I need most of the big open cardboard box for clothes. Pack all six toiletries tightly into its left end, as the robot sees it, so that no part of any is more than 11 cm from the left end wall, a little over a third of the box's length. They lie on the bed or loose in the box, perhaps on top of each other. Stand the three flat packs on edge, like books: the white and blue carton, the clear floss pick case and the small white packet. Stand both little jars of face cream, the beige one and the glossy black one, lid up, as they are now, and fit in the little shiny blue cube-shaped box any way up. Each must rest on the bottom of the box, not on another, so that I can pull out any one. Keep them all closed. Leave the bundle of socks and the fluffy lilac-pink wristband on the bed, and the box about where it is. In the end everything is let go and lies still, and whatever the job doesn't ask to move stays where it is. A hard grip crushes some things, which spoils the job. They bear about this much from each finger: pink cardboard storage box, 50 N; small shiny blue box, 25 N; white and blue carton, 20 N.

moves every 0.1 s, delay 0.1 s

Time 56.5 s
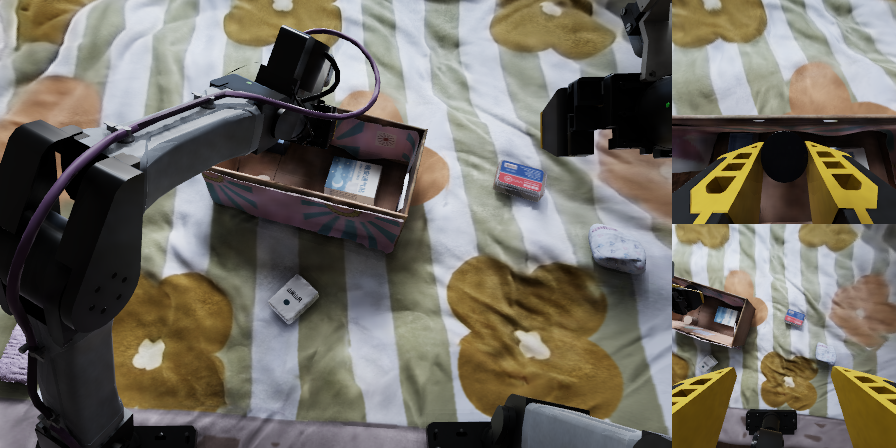C564 R573597315500586551600498503093 L494655367517580558596500472034

L500530501
L501527501
L500525500
L500523500
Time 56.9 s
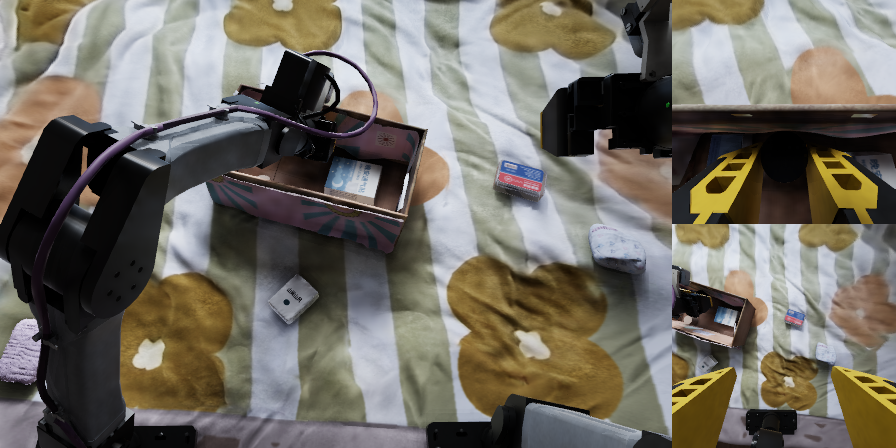C564 R573597315500586551600498503093 L494663367517580558596500472034

L499521499
L498519499
L493515499
L490512499
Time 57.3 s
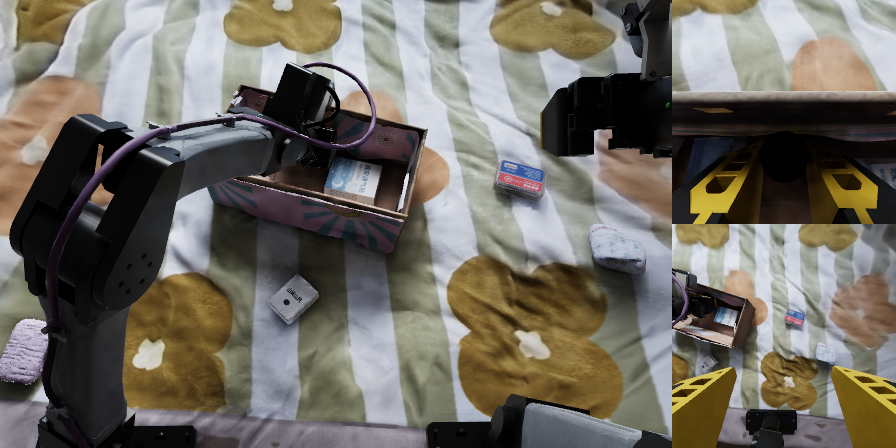C564 R573597315500586551600498503093 L494667368517579558596499472034

L486510500498501501500
L483509502
L483508501
L484509500
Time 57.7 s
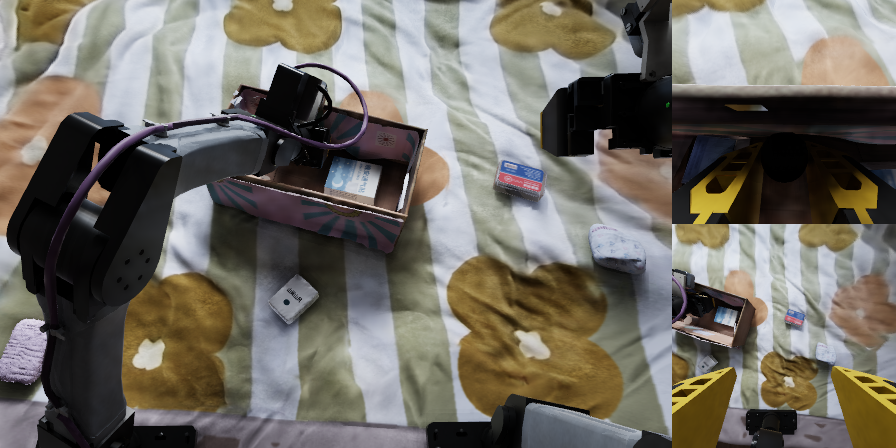C564 R573597315500586551600498503093 L490667370515579559597500474034

L485509498
L485510498498502500500
L489509496
L494507496
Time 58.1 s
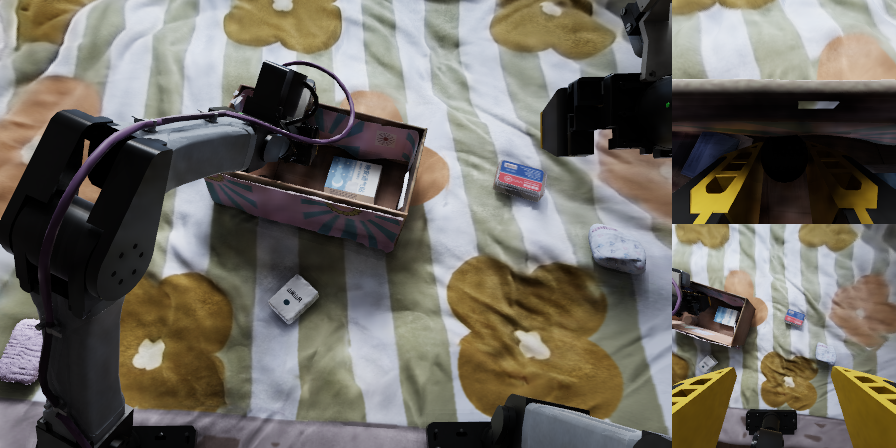C564 R573597315500586551600498503093 L485669371515580559597501475034

L498505495
L499505494
L499505495
L499505495
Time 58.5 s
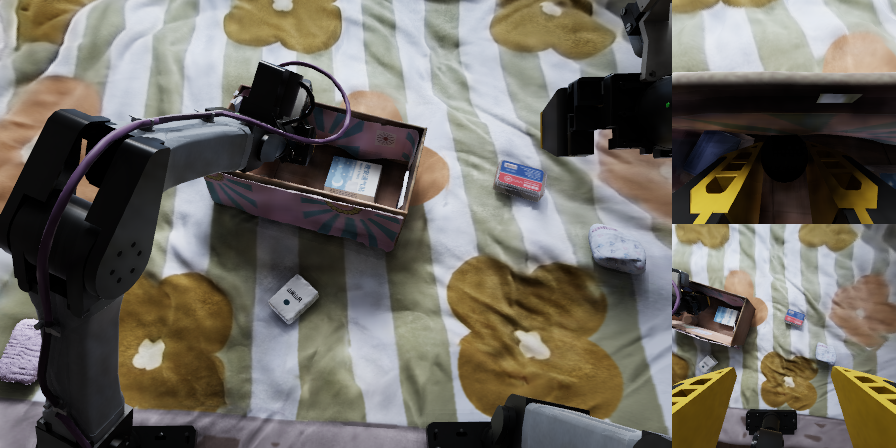C564 R573597315500586551600498503093 L485669370515580559597501474034

L499503496
L499501497
hold
hold
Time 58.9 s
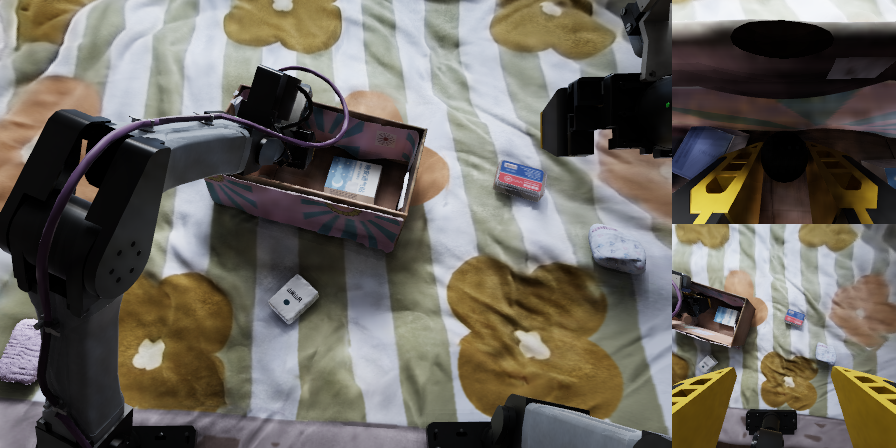C564 R573597315500586551600498503093 L485671369516581557596500473034

L500497501
L500497501
L500497501
L500497501
L500497501
L500497501
L500497501
L501497500501500500514
L502496500501500500509
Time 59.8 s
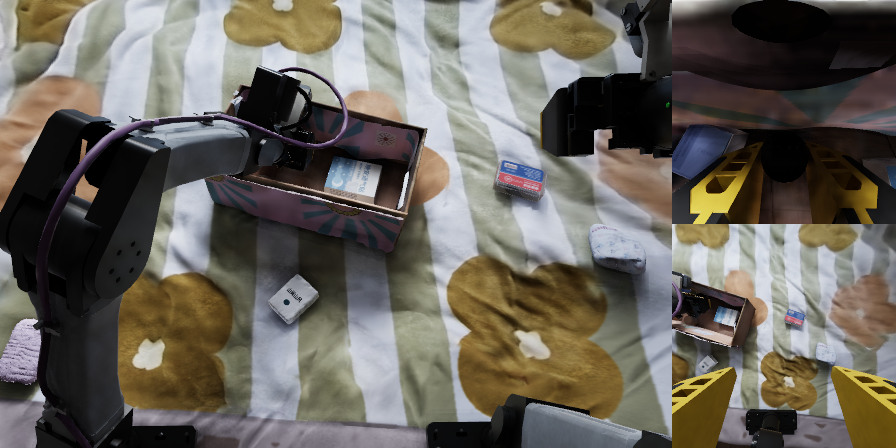C564 R573597315500586551600498503093 L485671369516581557596500472039

L502496500
L500497499
L499488497499499501500
L499479496
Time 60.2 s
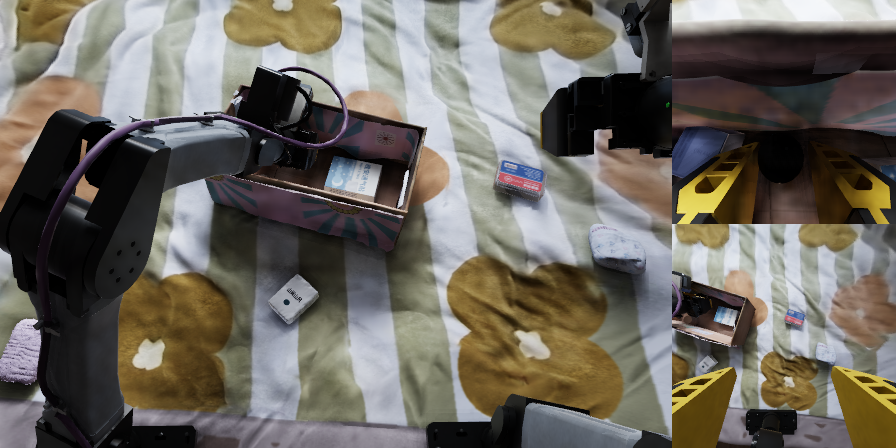C564 R573597315500586551600498503093 L485670369518580557596499472043

L498470494
L497462494
L497454492497500502500
L497451490495502503500
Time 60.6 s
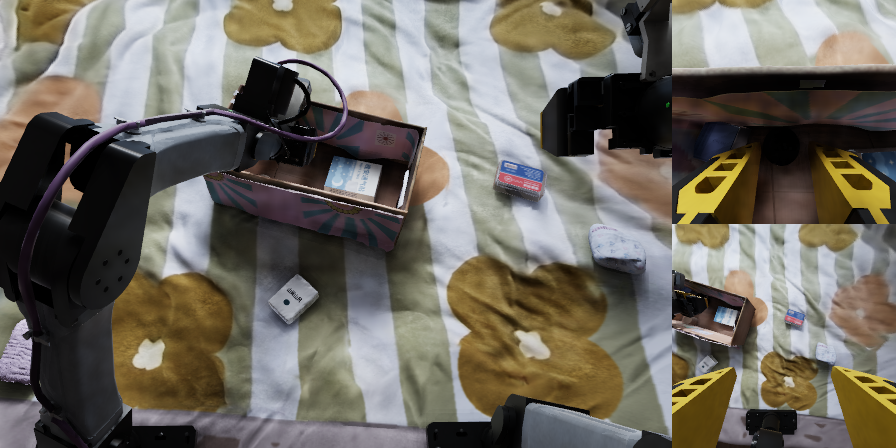C564 R573597315500586551600498503093 L485663368517580557596499472043

L504452478491515506500
L509457466487528510500
L515462458485539510507
L519464454485544509507
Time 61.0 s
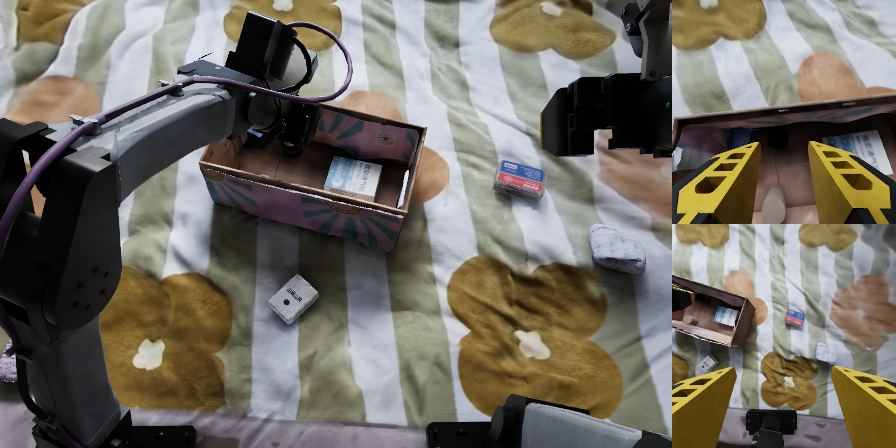C564 R573597315500586551600498503093 L488647366523584550589503454046

L521467452487547506509
L521470452488549504506
L522481455490551500508
L523494459491552498506
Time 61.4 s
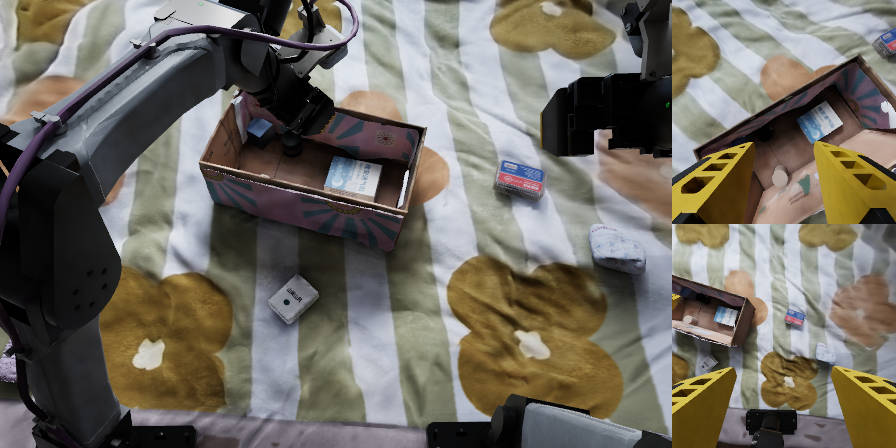C564 R573597315500586551600498503093 L496630360539585535560505420058

L521517466493552495508
L519531471495552492506
L515544477499550486508
L514549482503548481506
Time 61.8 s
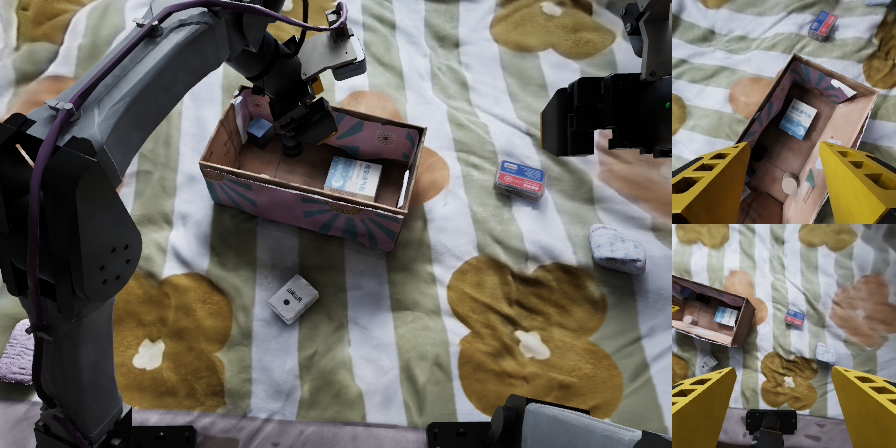C564 R573597315500586551600498503093 L503634357556582514516505401068

L512551484505542479507
L512553485505537478505
L508550486499524485505
L503545487492512491500
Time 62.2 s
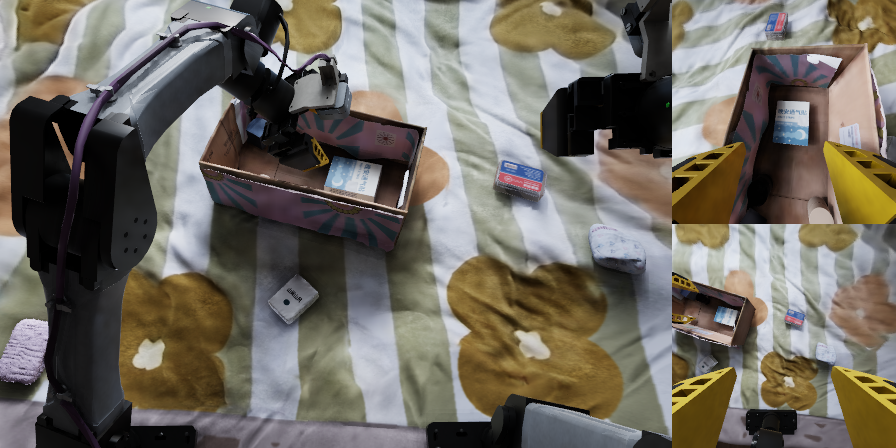C564 R573597315500586551600498503093 L505648355570572497482513402076

L502531487491505496500
L502520488491503497500
L503514489491502497500
L503513488491502498500
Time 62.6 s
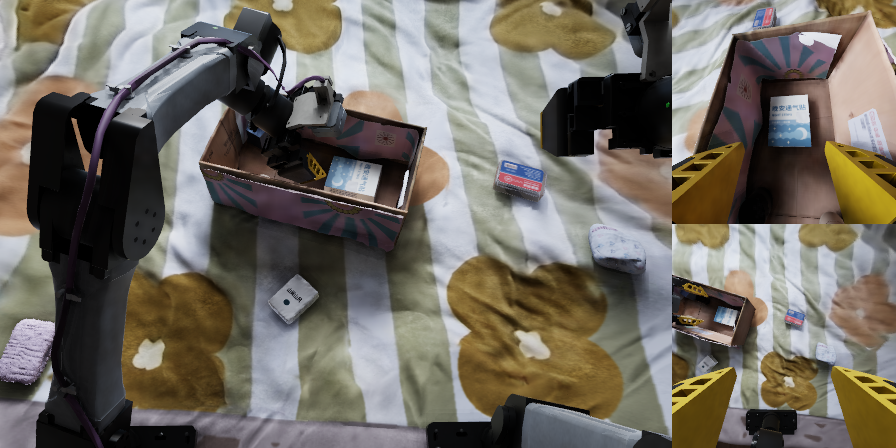C564 R573597315500586551600498503093 L505653355571570495479514403077

L502513489490501498500
L502514489490501499500
L502512490491501499500
L501507492494501500500
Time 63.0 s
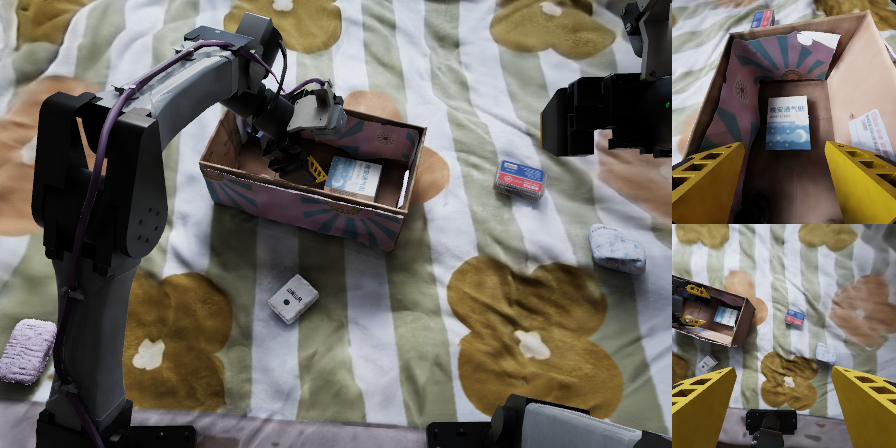C564 R573597315500586551600498503093 L506656354572569492479511403077

L500500493496501500500
L500497495
L500497496
L500497499
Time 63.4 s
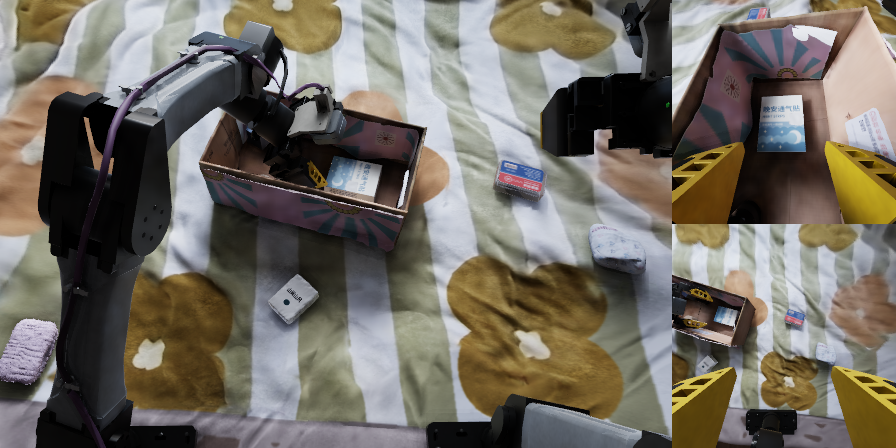C564 R573597315500586551600498503093 L506657352573568489478507403077

L501498500
L501497501
L501498501
L500498502
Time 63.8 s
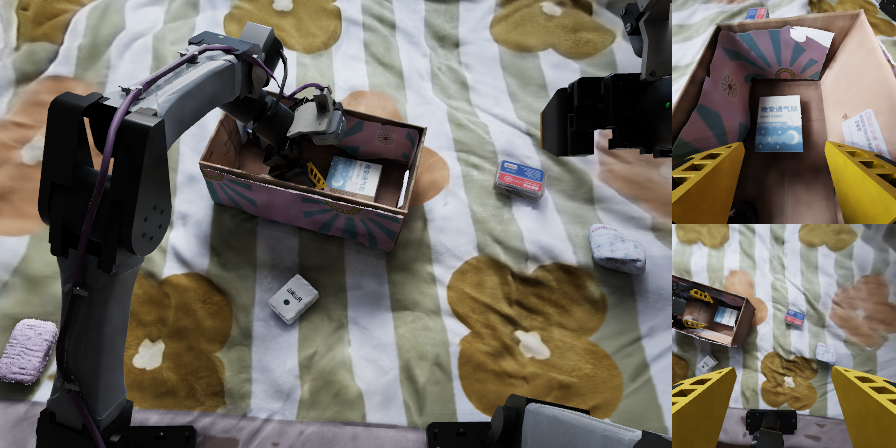C564 R573597315500586551600498503093 L506657352572568488478506403077

hold
hold
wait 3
L502502501498500499500
L504504502497501498500
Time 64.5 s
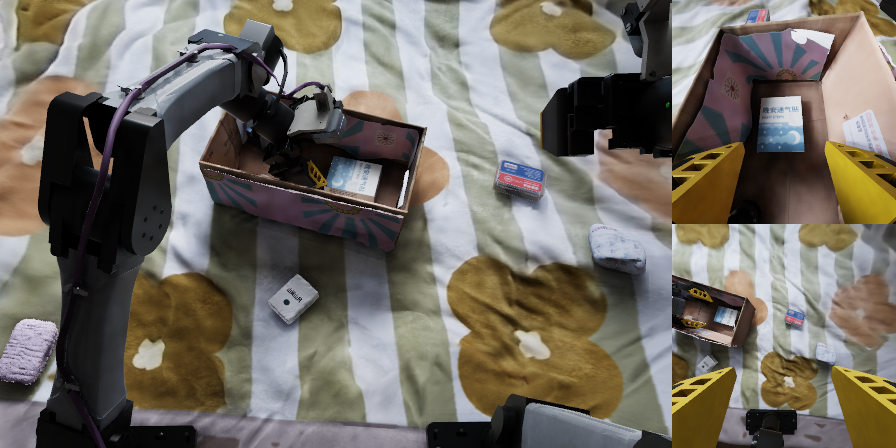C564 R573597315500586551600498503093 L506656353573568489478507403077

L505509503498501498500
L505515502
L505519499
L505519501
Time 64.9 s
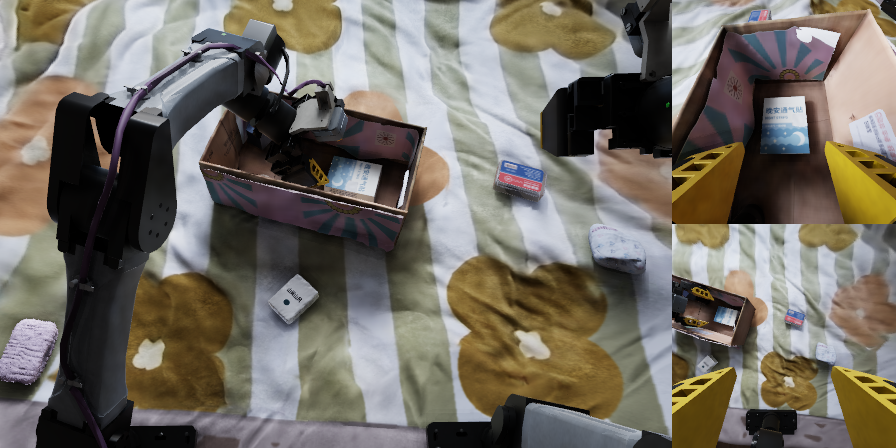C564 R573597315500586551600498503093 L507658354573567487478506403077

L506519502
L507520501
L508522500
L509524498
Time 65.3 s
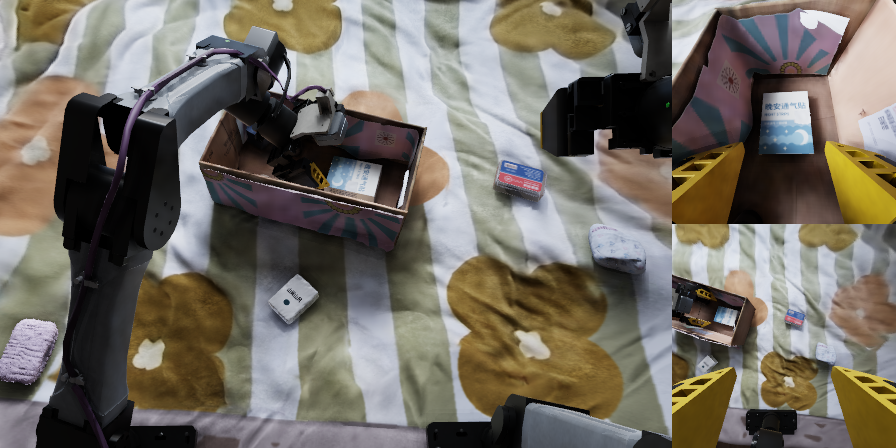C564 R573597315500586551600498503093 L507661355573567488478507403077

L509525497
L509524496
L507520496
L505516496
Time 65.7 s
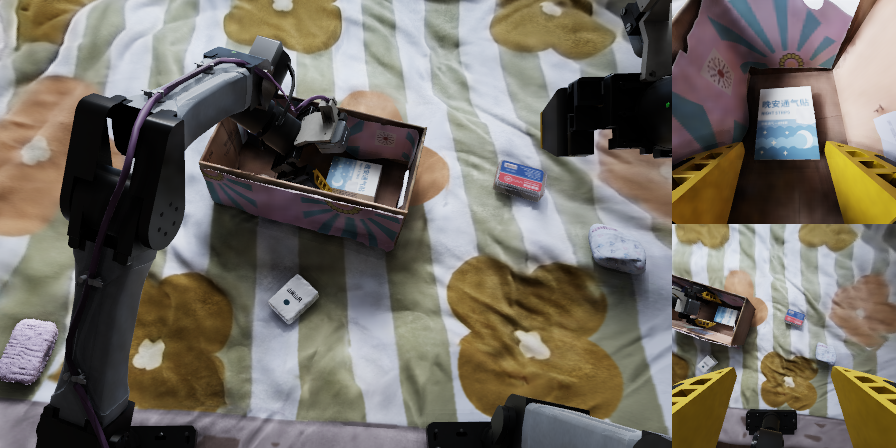C564 R573597315500586551600498503093 L508665354573567488477507403077

L505513497
L505512497
L505511497498499500495
L504512496498499500495
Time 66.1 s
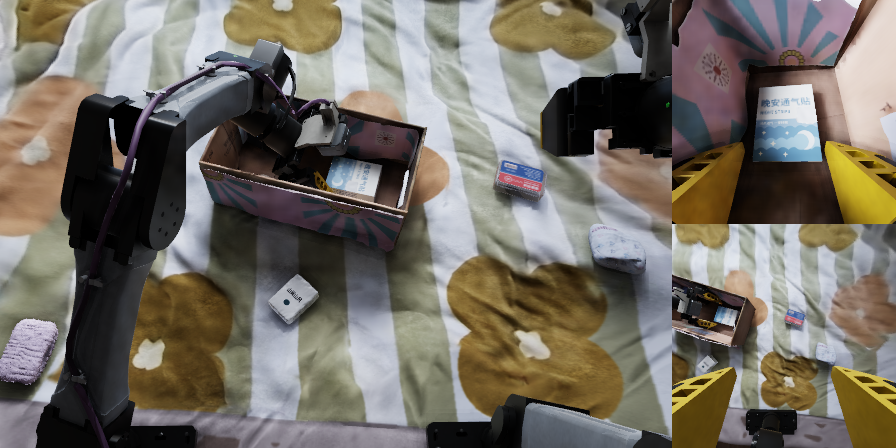C564 R573597315500586551600498503093 L508666354573567488477508403076

L504512496498499500495
L504511496498499500495
L503506499499499499495
L501502500499500499495
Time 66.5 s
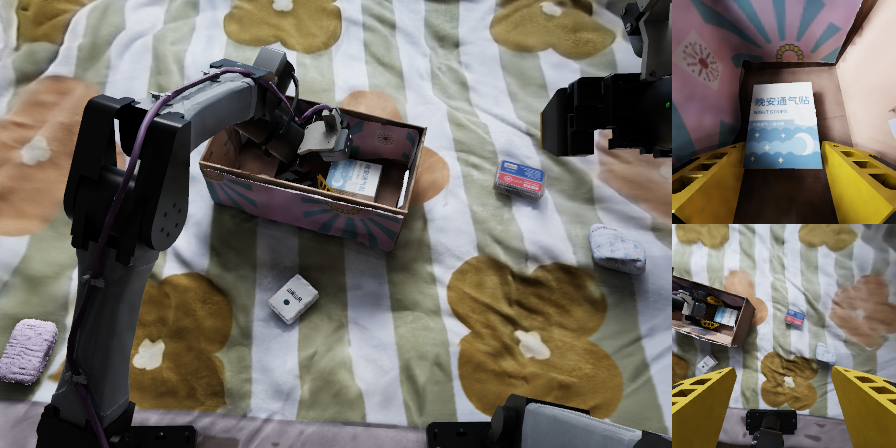C564 R573597315500586551600498503093 L510669353573567487478506403068

L500501500500500499495
L500501500500500500495
L500501500500500500495
L499501500500500500495
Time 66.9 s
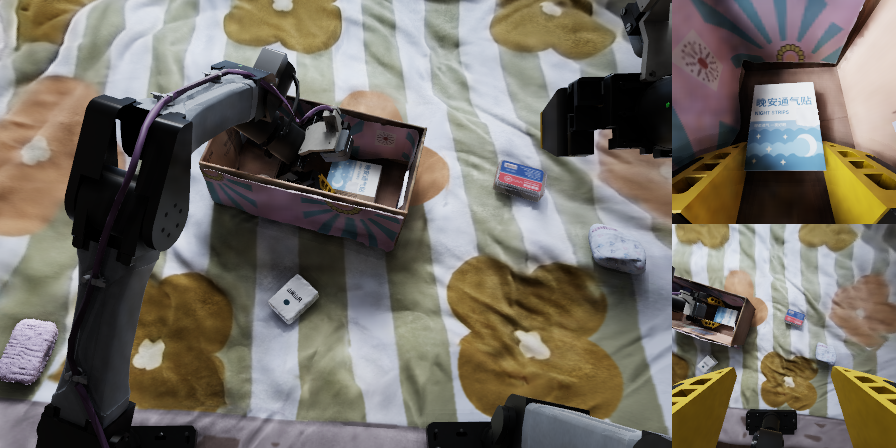C564 R573597315500586551600498503093 L510669353574566487478506403065

L499496500499500500508
L499491499
L497480497498500502500
L496470496498500503500
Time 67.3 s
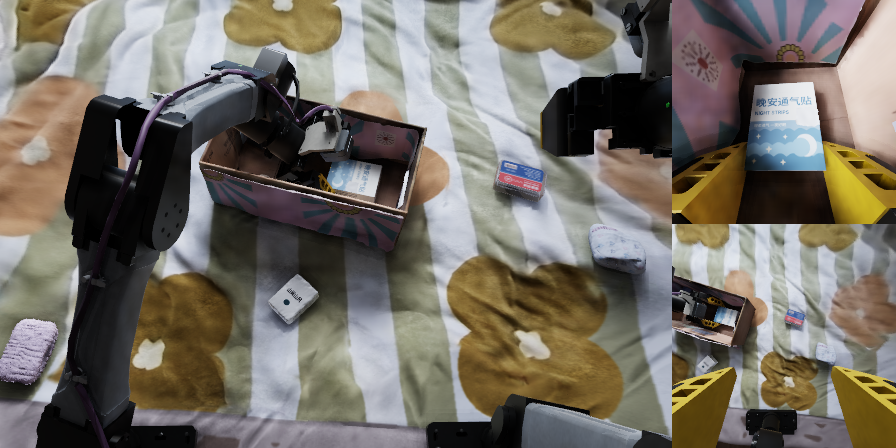C564 R573597315500586551600498503093 L510669353574566487478505403065

L484457495501499514500
L473446496505499525500
L464439499511498533500
L459431502517499536500
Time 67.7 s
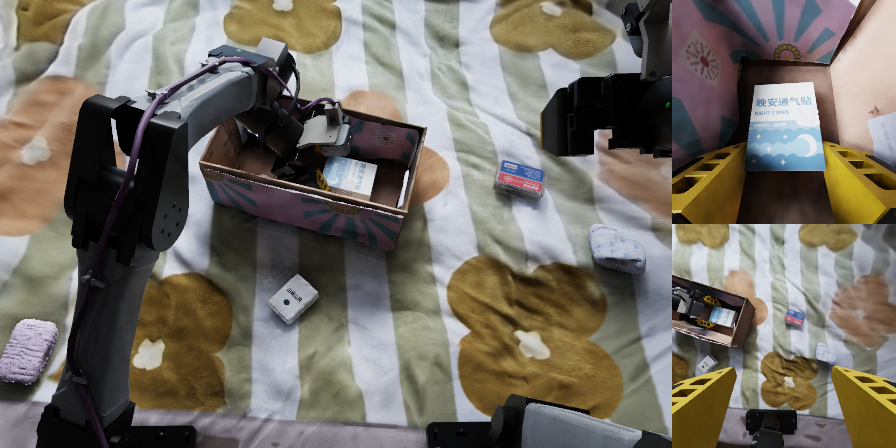C564 R573597315500586551600498503093 L506663353562577487478501402065

L457432501519498536500
L456437501519497537500
L454447499518496537500
L453451500517496537500
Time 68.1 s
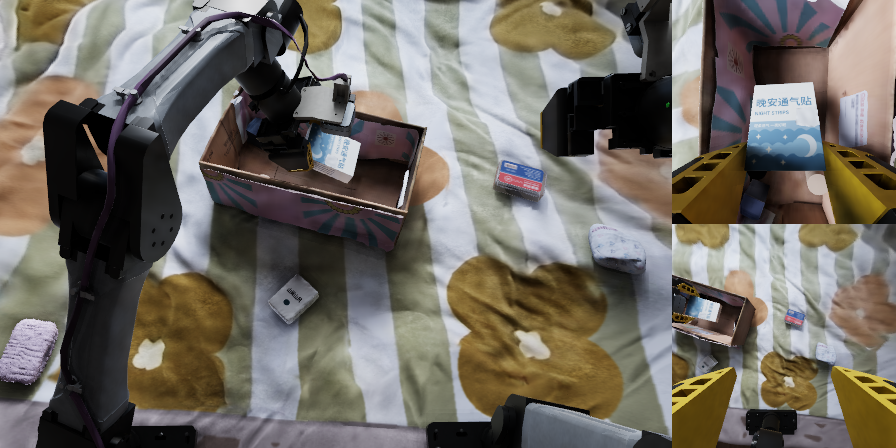C564 R573597315500586551600498503093 L498648356536593502477510403065

L452456500517496538500
L452456503518496538500
L452465504517495538500
L452472505517495539500
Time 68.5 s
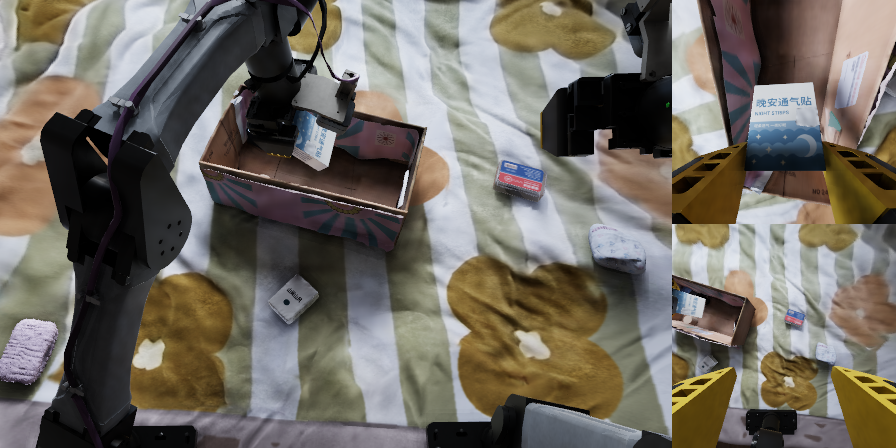C564 R573597315500586551600498503093 L490640357505599515475516404065

L453481507516496539500
L454486510517497540500
L455491511517497540500
L456497511516498541500
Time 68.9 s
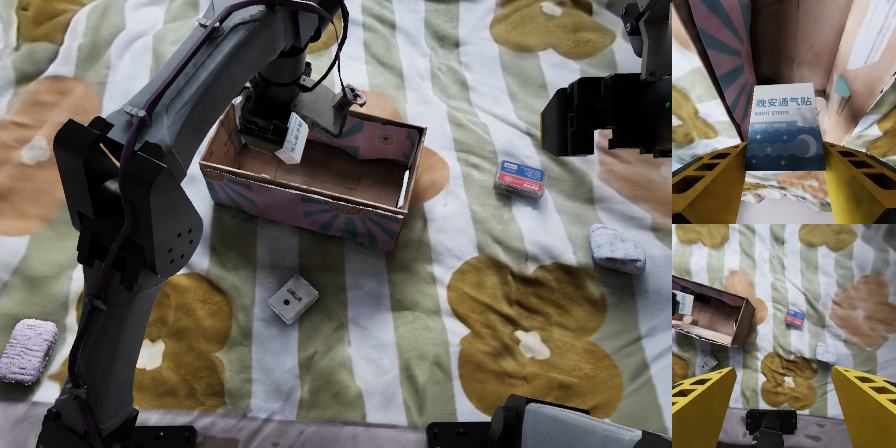C564 R573597315500586551600498503093 L482641357474594524471516406065

L461494513517499537500
L466490515518501533500
L474491510513501525500
L481490504509502517500
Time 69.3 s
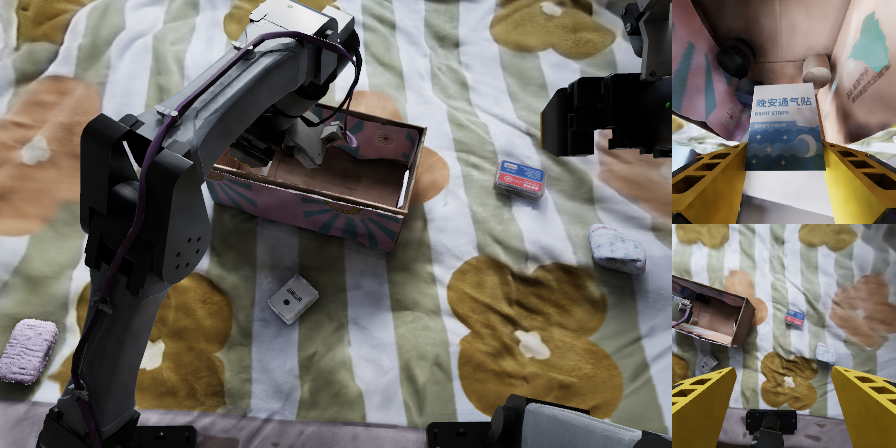C564 R573597315500586551600498503093 L474648357448581528466510407065

L487484504508501511500
L489482504508501509500
L491478506508501507500
L490478505508501507500
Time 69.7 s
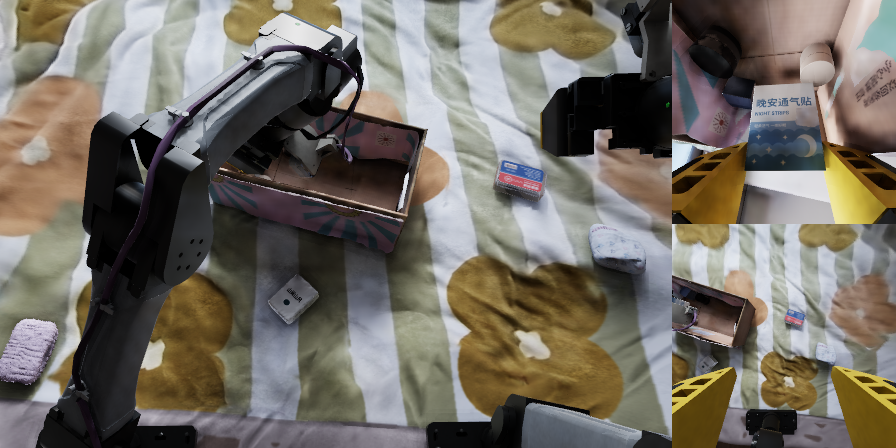C564 R573597315500586551600498503093 L473649356445579529465509407065

L491478505507501506500
L491478505507501506500
L491478504507500505500
L492480504506500505500
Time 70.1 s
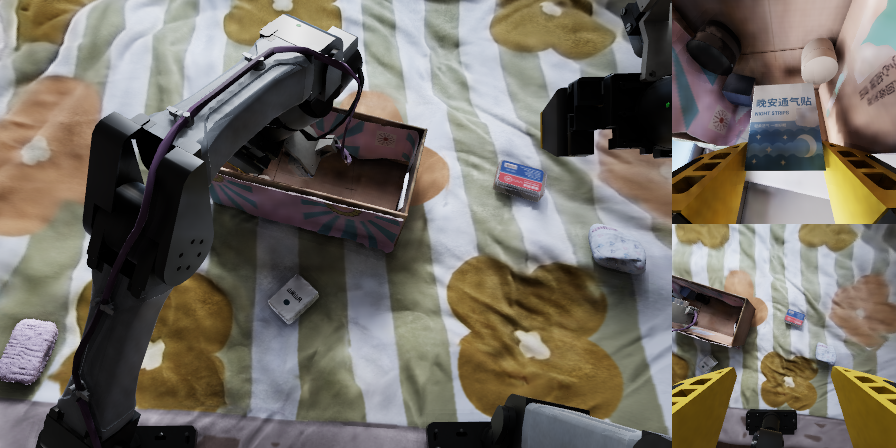C564 R573597315500586551600498503093 L473649357443577530464510407065

L494482503505500503500
L496487502504500502500
L498492500
L499497500
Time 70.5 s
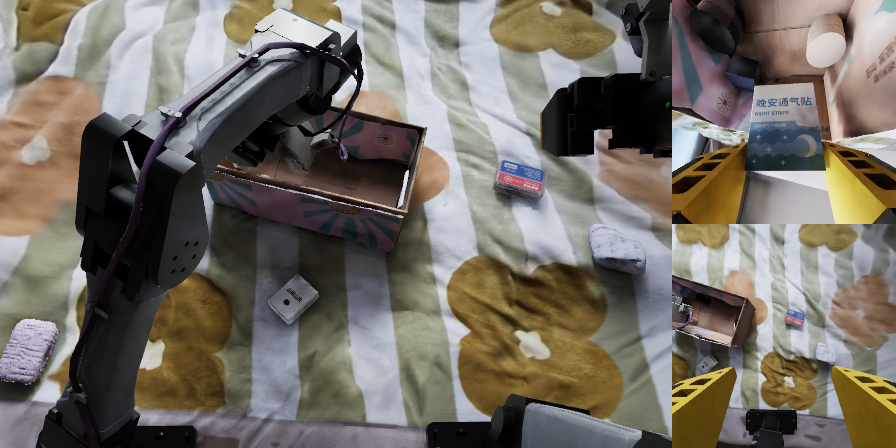C564 R573597315500586551600498503093 L471644358441573534463513408065

hold
L500503499
L500502499
L500502499
L500502499
L500502499
L500502499
L500502499
L500502499
L500508500495502500500
L499513501492504500500
L499517502491504500500
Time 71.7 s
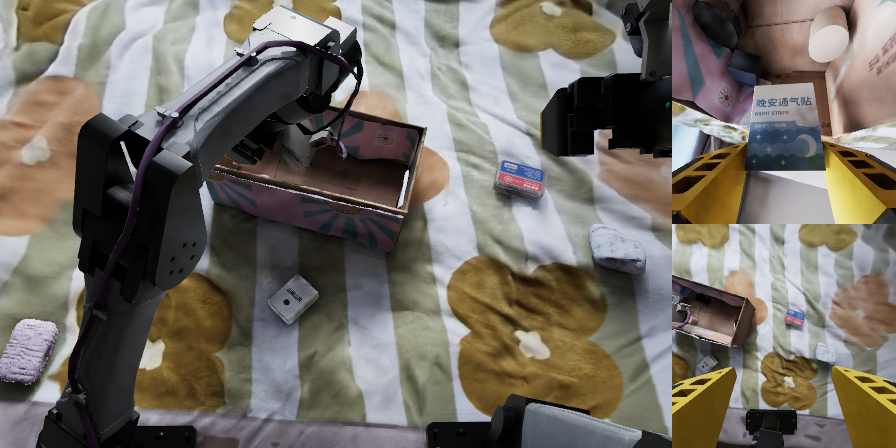C564 R573597315500586551600498503093 L471643358441573534463513408065

L498522504489504500500
L499527505490502501500
L498531506490500501500
L497533505490499502500
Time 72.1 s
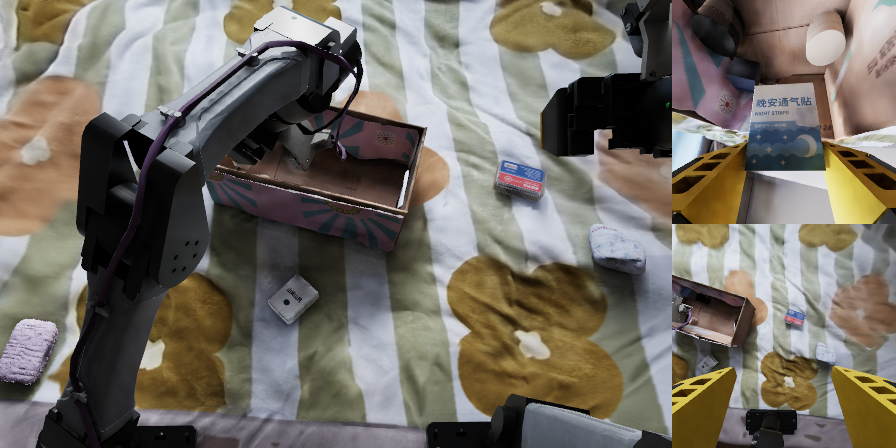C564 R573597315500586551600498503093 L472646359442574533461509409065

L497531504490499502500
L497528503490500501500
L496526503491500501500
L496524502491500501500
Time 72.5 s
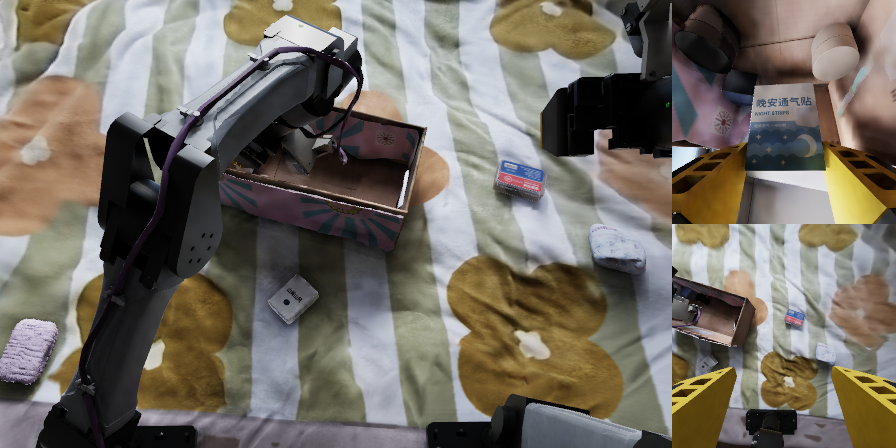C564 R573597315500586551600498503093 L472652360440575529461505408065

L496522502492500501500
L497520501492500501500
L496517500493500501500
L496516499493500500500
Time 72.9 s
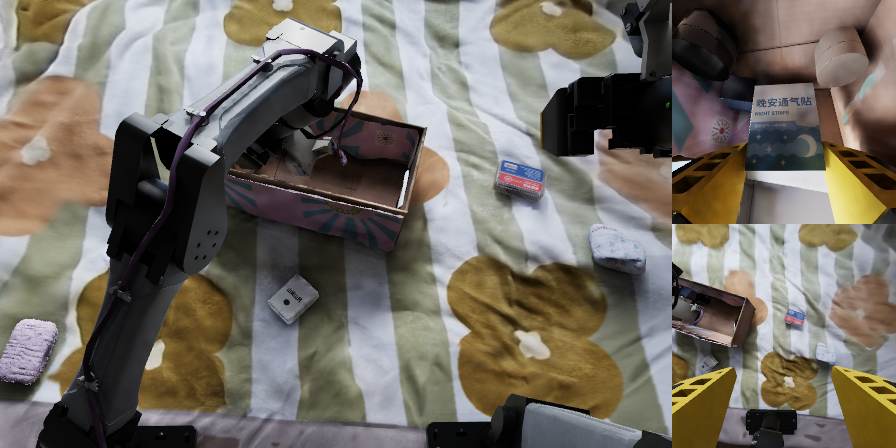C564 R573597315500586551600498503093 L472654361440575528461504408065

L496515499493500500500
L496515499493500500500
L496515499493500501500
L496514498494500501500
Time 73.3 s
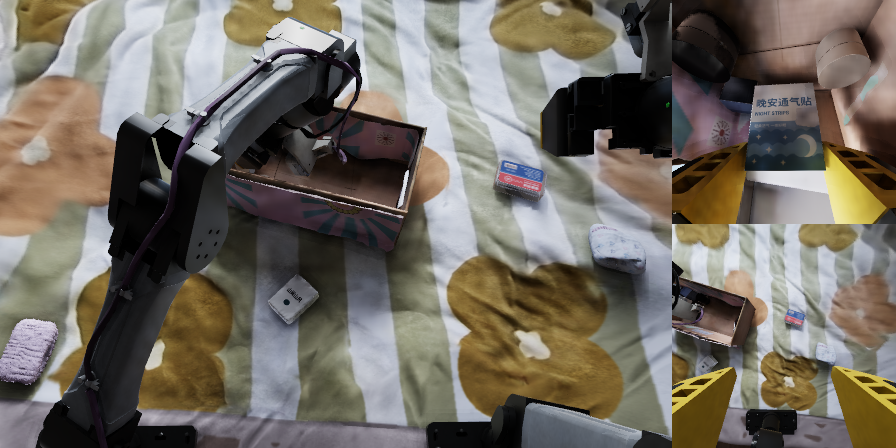C564 R573597315500586551600498503093 L471655362440576527462502408065

L498509498496501501500
L499503498
hold
hold
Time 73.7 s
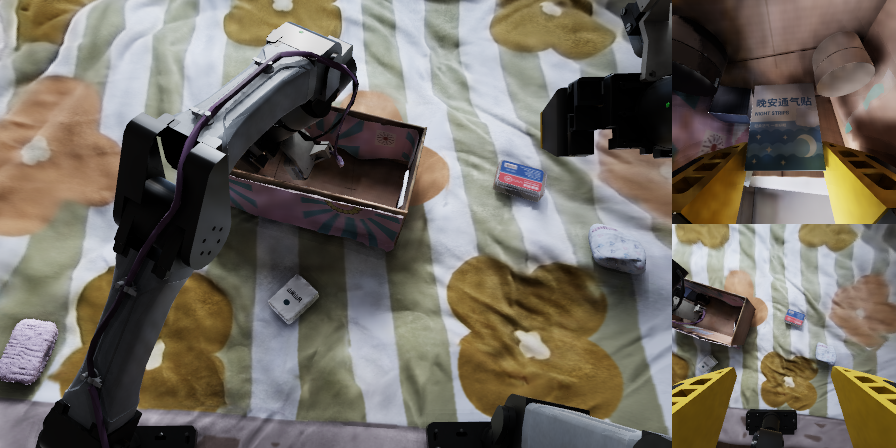C564 R573597315500586551600498503093 L471658361440576524461499408065

hold
R495505499498496498500 L500500499500500500514
R490510497497491495500 L500500499500500500508
R479520494493483491500 L500498499
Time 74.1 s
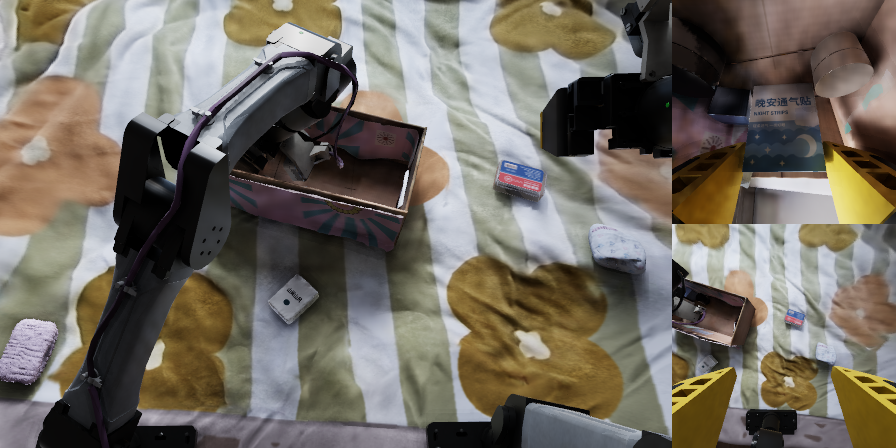C564 R572597315500586551600498505093 L471658361440576524461498408076

R470528491491476487500 L500497500
R462533489491469483500 L506488500504499498500
R458536488491465481500 L511478499508499497500
R456538489492463480494 L514461498515496494500
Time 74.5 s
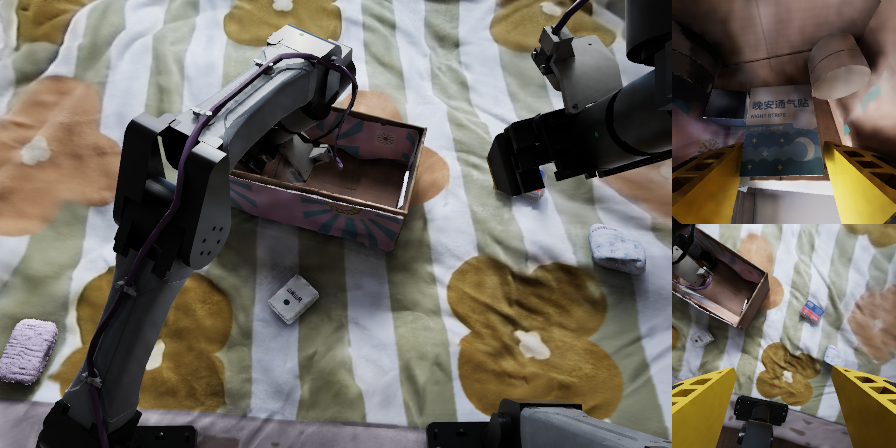C564 R559608311496592538592489536093 L470658360439576523461497408074

R456538491493462480494 L515444498522494490500
R456539493493462480494 L506435487526484482500
R456540494493462480500 L495435480526474475500
R456543495493461480500 L485446476523466471500
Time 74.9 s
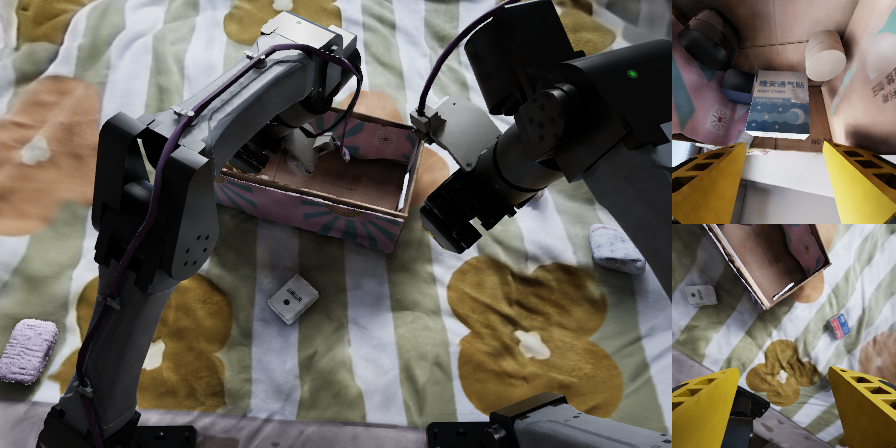C564 R543620308497596529565480573085 L471644355444578529471515405074

R456545494493461479500 L481458476520462468500
R456544493494460479495 L476471476517460469500
R456544493494460479495 L475476477516460469500
R457544493495460478500 L478477479517461469500
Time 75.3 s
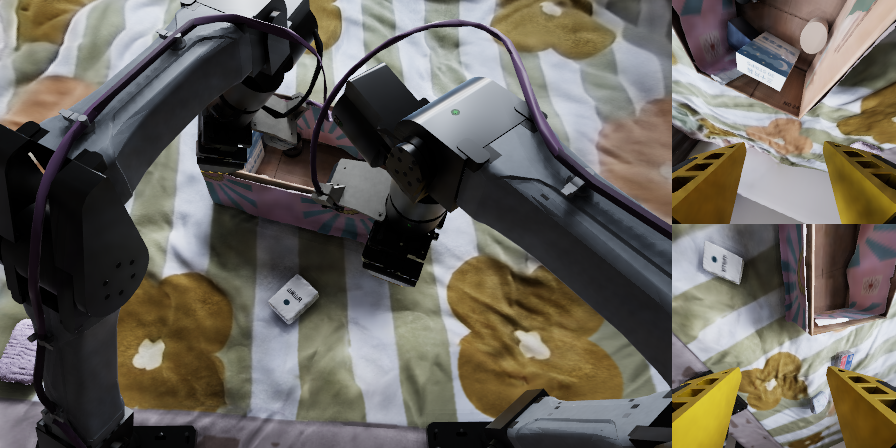C564 R526633305505598521524479595081 L460633345455586522513531406073

R459544492495459478500 L480475481518461469500
R460543492495458477500 L480475482519462469500
R460541492496458477500 L480476483520462470500
R458538494497458477494 L479478483520463470500
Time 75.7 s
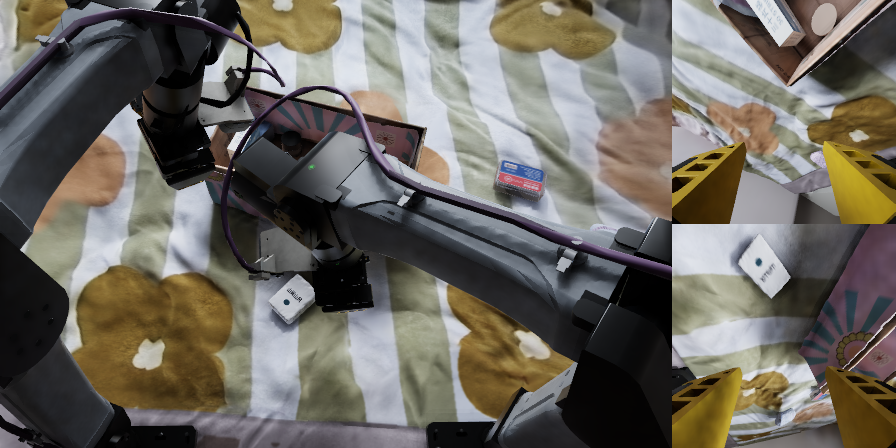C564 R511647302517597518478485597081 L447627334468593518554533423073

R456534496498457478494 L480478484521463470500
R461530497499461480495 L479478486522464470500
R467527497499466481500 L479477486522465471500
R478520497500475484500 L478476487522466471500
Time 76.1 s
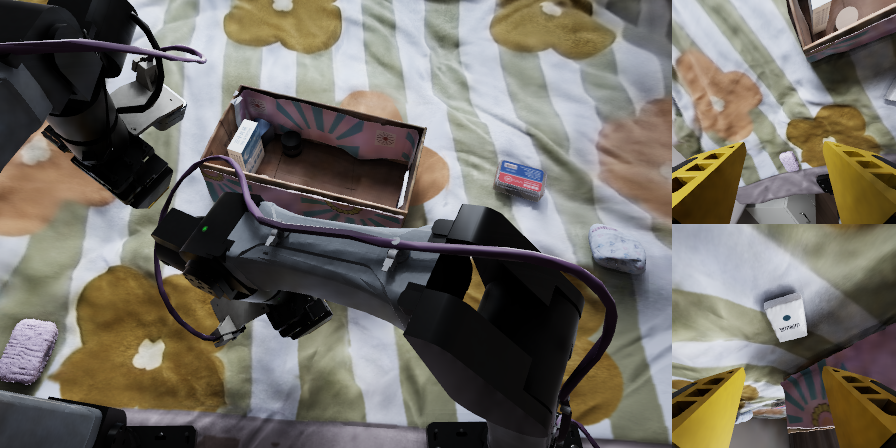C564 R494659299524594524441495580074 L435623321482596522585526454073

R484516498500481487500 L478476487523467471500
R495508499500489490500 L480478489522471474500
R501504500501495493500 L482478491521475477500
R504501501501497494500 L485481497518482485500
